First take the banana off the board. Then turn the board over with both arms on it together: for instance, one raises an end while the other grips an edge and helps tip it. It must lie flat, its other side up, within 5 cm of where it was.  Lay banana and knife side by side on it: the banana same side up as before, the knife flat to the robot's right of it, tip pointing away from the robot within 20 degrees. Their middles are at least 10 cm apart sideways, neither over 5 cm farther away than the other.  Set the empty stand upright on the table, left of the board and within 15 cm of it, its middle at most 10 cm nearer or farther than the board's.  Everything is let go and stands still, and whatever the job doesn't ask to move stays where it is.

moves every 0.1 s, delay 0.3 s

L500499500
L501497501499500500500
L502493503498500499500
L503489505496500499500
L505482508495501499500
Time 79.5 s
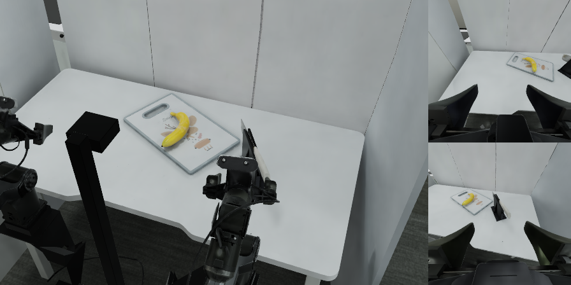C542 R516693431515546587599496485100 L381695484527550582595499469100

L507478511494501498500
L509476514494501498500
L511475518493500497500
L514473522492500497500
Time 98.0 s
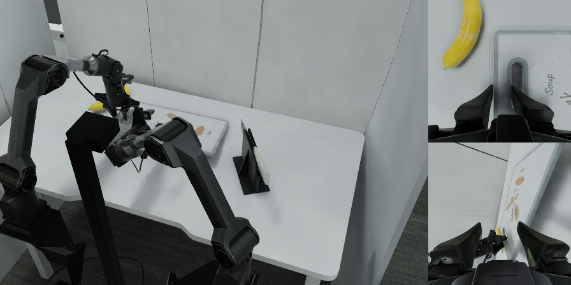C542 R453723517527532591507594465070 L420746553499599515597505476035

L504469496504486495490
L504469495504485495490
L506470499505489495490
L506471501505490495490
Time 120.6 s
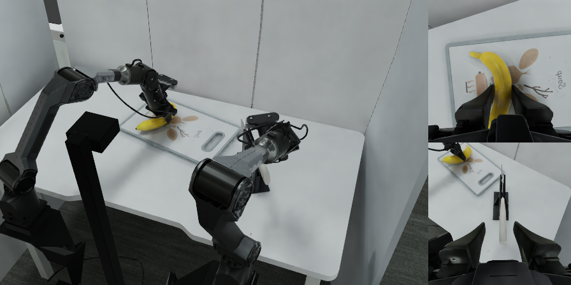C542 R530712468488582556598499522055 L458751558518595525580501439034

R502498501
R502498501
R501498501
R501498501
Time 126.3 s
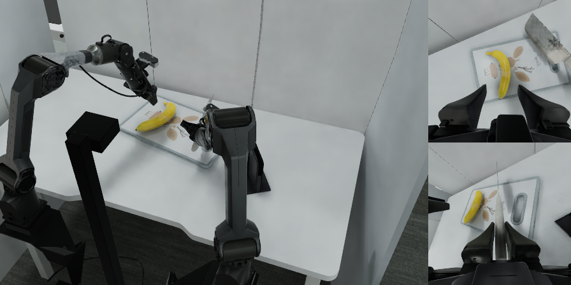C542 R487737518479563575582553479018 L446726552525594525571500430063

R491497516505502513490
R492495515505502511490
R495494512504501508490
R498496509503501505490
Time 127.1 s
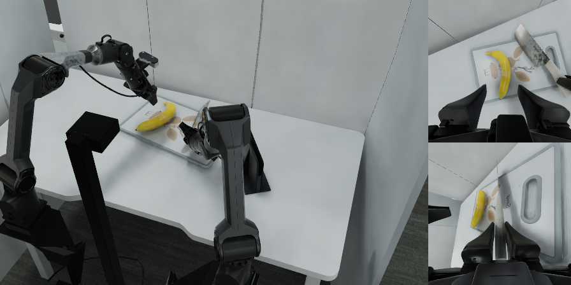C542 R481744522469556577567571476018 L446726552525594525571500430063

R504502504
R504501504
R505499504
R505499503
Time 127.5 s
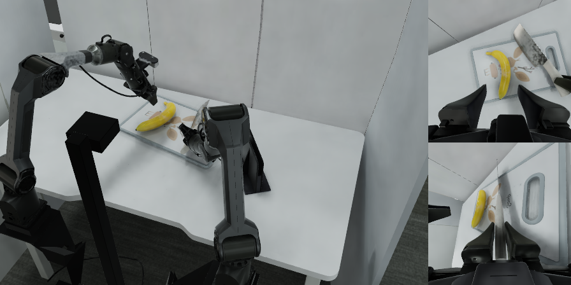C542 R480745523467554578566572478018 L446726552525594525571500430063

R505499503
R505499503
R505499503
R504499503
R503499502
hold
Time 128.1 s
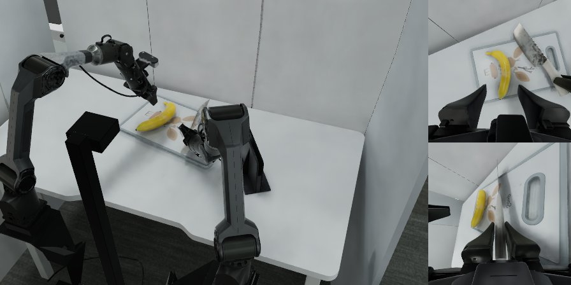C542 R480745523467553578566572478018 L446726552525594525571500430063

hold
hold
hold
R500499500500500499517
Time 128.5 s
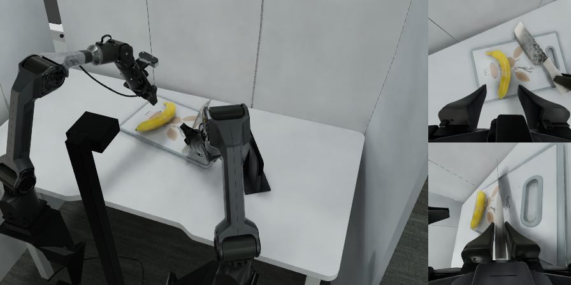C542 R481745524468553578566572478018 L446726552525594525571500430063

R500499500500500499517
R499499500500500500514
R498496501
R498496502
R498496502
R498496501
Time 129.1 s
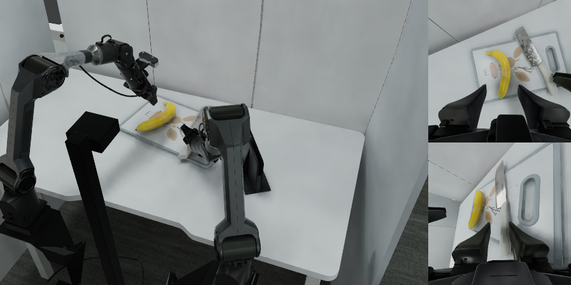C542 R482746523469555577566571476034 L446726552525594525571500430063

R498496501501500500519
R499497501501500500519
R499498501501500500510
R499498500
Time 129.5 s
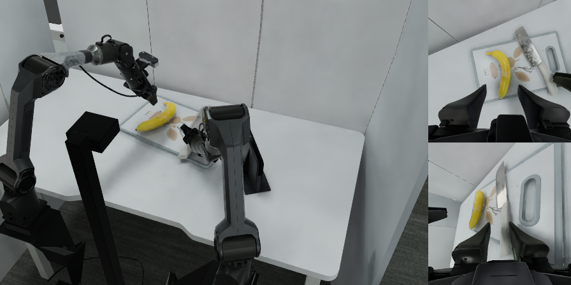C542 R482746523469555578566571477043 L446726552525594525571500430063

hold
hold
R505497491
R510494482
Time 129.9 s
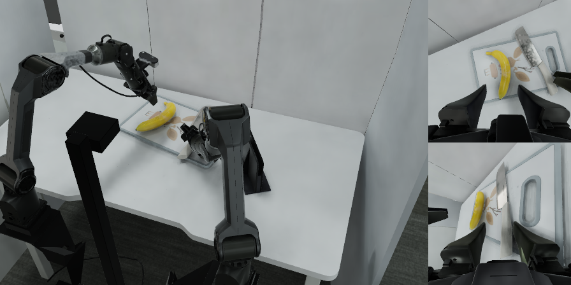C542 R482746524469554578566571477053 L446726552525594525571500430063

R514486472
R517481468
R516478472500497492500
R514478478501496484500
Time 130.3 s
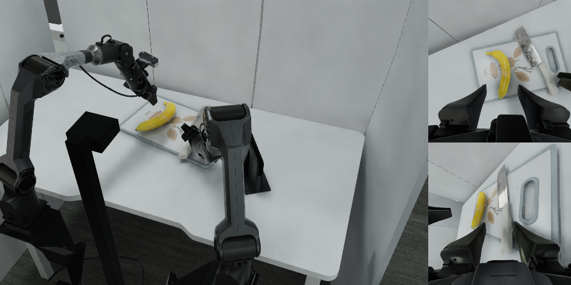C542 R483743521469553579566572477053 L446726552525594525571500430063

R515481481500494477500
R517484480499494474500
R519486477498494474500
R520486475497493474500
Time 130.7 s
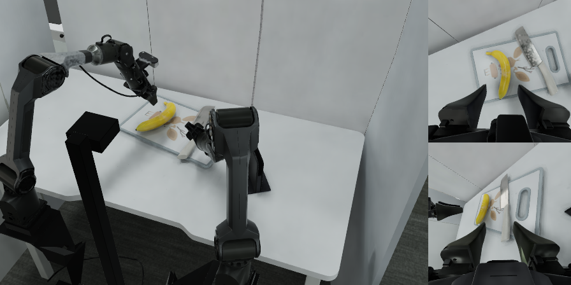C542 R488733514471553580573566482053 L446726552525594525571500430063

R523487472495493474500
R526487470494493475500
R530490468492492476500
R532493467490492478500
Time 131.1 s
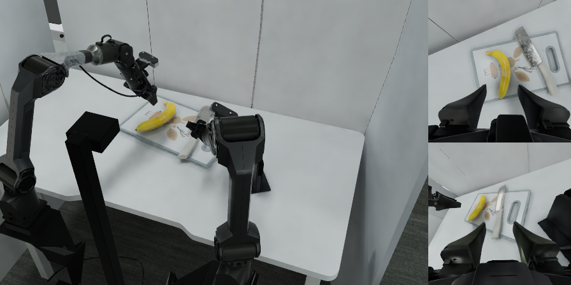C542 R495724508483558579591540490053 L446726552525594525571500430063

R526498474491494484500
R528501474490494486500
R531502472489493486500
R529502473489493488500
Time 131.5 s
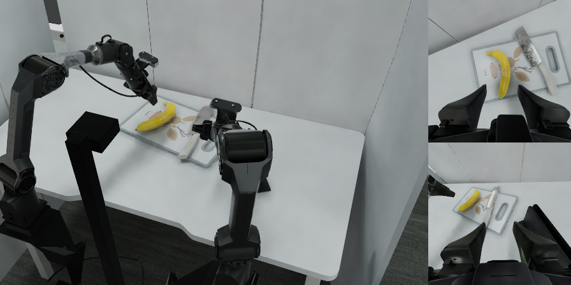C542 R503718500490564576598520496053 L446726552525594525571500430063

R530504473488492491500
R531506474487491493500
R530506476487491494500
R519504483490493497500
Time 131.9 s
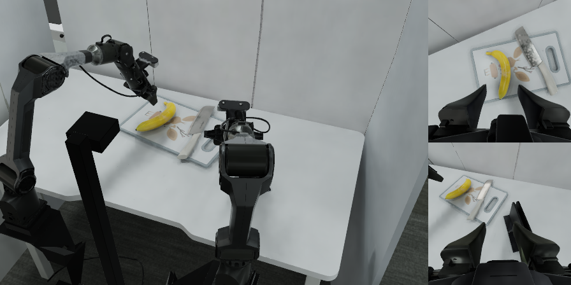C542 R512716493495572570600505502053 L446726552525594525571500430063

R515506486492494499500
R514507488493495501500
R514508488493495501500
R511508490493495502500
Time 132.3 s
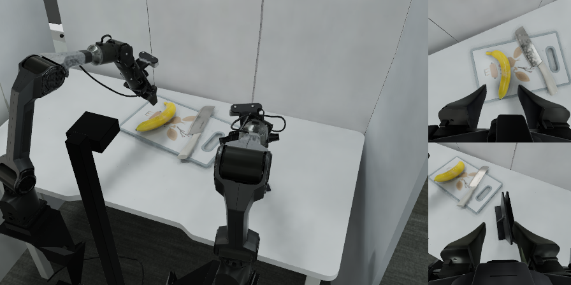C542 R522717487495579561599498510053 L446726552525594525571500430063

R508509491493496502500
R506509492493496502500
R506509493493497503500
R506509493494497503500
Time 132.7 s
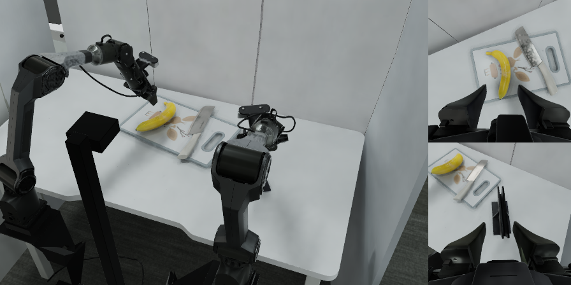C542 R527718484493581558599498515053 L446726552525594525571500430063

R505509493494497503500
R503508494495498503500
R501507495495499503500
R499507496496499503500
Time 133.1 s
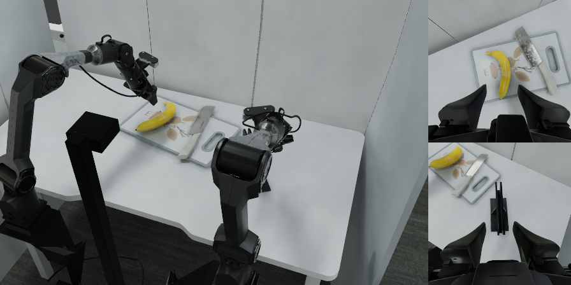C542 R530718483491584554598498518053 L446726552525594525571500430063

R498506497496500503500
R498506497497500502500
R498506497497500502500
R498506497497500502500
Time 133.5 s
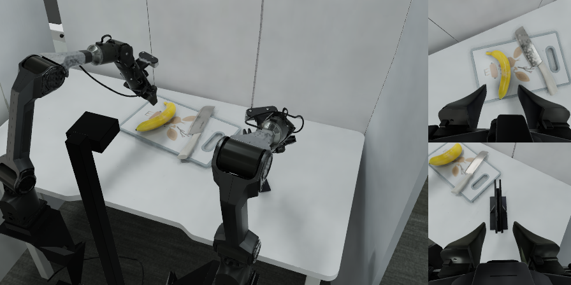C542 R531719482490584553598499520053 L446726552525594525571500430063

R498506497497500502500
R498504498
R499502499
hold
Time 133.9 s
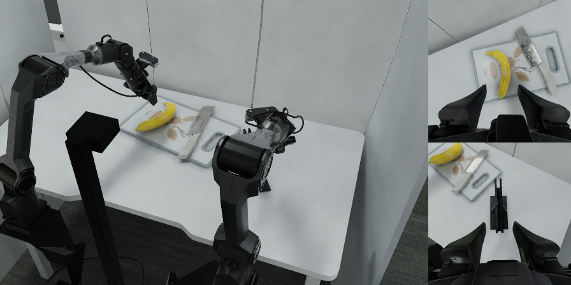C542 R531720482489585552598500520053 L446726552525594525571500430063

hold
hold
R500509502
R500518504500498500500
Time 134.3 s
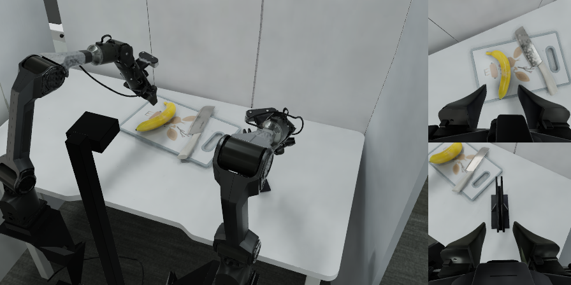C542 R530720481488586551598502520053 L446726552525594525571500430063

R501525506500498500491
R501527508501498500491
R502523507502500499495
R502519506
R502514505
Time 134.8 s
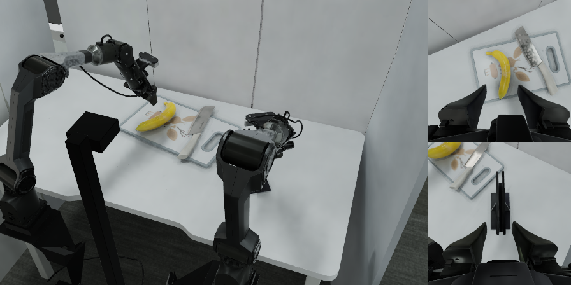C542 R530726482487586549598503522047 L446726552525594525571500430063

R501511504
R500506502501500500460
R500504501500500500460
R500502500500500500470
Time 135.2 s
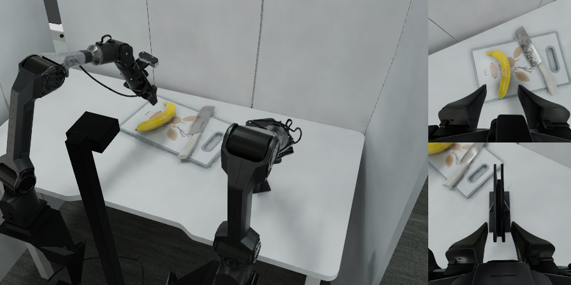C542 R531732484487586550598502522044 L446726552525594525571500430063

R499502500500500500481
R500502500500500499481
R500502500500500500481
R500494500 L495494487501506500500
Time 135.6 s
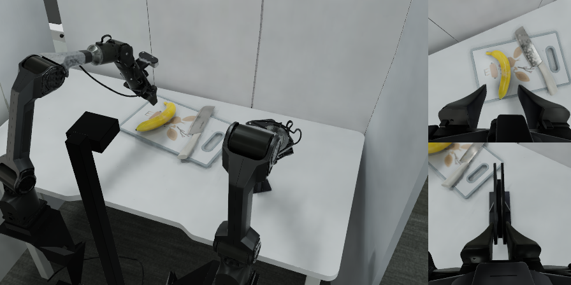C542 R531732485487586550598502522020 L446726552525594525571500430063

R500486500 L490487475502511499500
R499482500 L489484472503513498500
R496476500502493499490 L490482471504515497500
R492471500503486497490 L491481469504517497500
R492473501504485497490 L493485474504515497500
R488473500505482497490 L494484472504516497500
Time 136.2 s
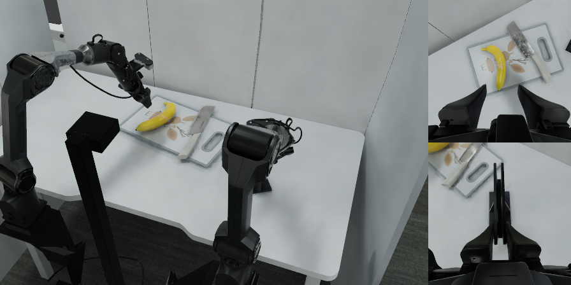C542 R531731484486587548597503522020 L443722544528593523563500423063

R484474499505480497490 L493483469504518497500
R487477500505484497490 L495487475503514498500
R479477500505483497490 L496487472503516498500
R470477500505480497490 L496487467502518498500
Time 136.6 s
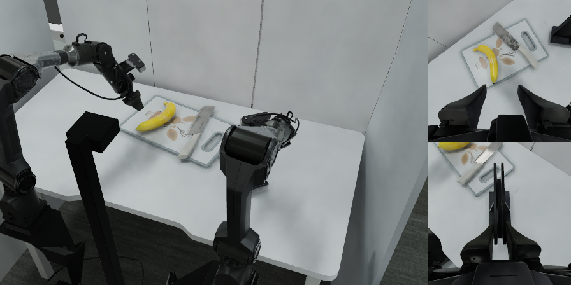C542 R527726483479586546592502539020 L440716534535592520548501412063

R460478500505476497490 L497486462502521498500
R455480499505475497490 L499486462502522498500
R466484499504481498490 L500491472501516499500
R466486500505483498490 L502493475501515499500
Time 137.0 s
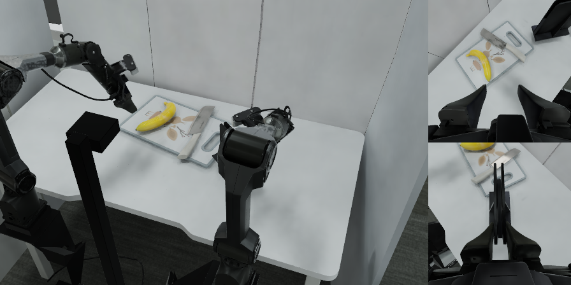C542 R520722483472585544583498555020 L438711525541589517531503405063

R463486502505482497490 L504493474501516499500
R464487503505483497490 L505494475501516499500
R462487505505483498490 L506494474501516499500
R460489507504483498490 L508494474501517499500
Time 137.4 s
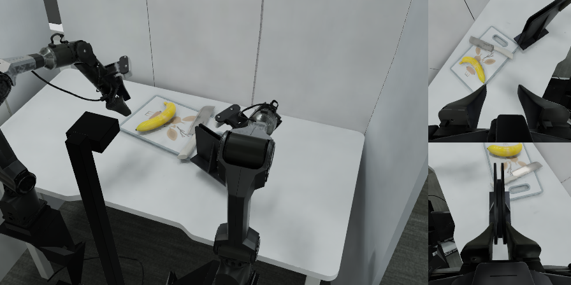C542 R508720482464585538569496572020 L437707516546588512514506401063

R461491507504483498490 L508495475500516499500
R462493508503484498490 L509495476500516499500
R466493508503485498490 L509496479500514499500
R469493508503487499490 L509496482501512499500
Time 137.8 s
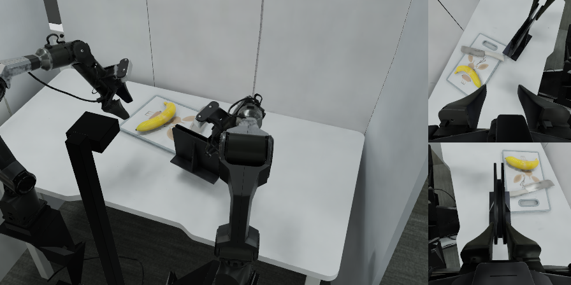C542 R495718483460585534554492584020 L439704509549587506497508400063

R474493507503489499490 L508496485501511499500
R479493506503491499490 L507496488500509499500
R487493504502494500490 L508496488500509499500
R494493502502497500490 L509496488500509499500
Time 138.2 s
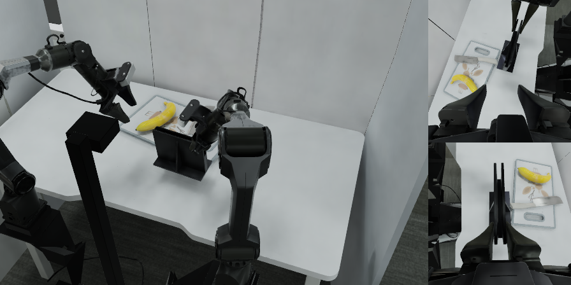C542 R485718486456585528540490591020 L442703504551586500483510402063

R497493501 L509495489501508498500
R497493501 L509496490501508498500
R497493501 L509496491500508499500
R498493501 L509496491500508499500
